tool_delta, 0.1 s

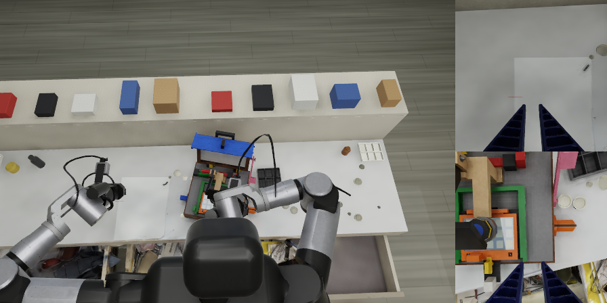R 26 1170 308, 6 94 34, 98 0 -19, 22. L -419 1146 380, -1 86 52, 100 0 2, 18. Camera 1341, 1 91 42, 100 -1 0

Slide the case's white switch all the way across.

R475505515499497500501 L500500500500500500501
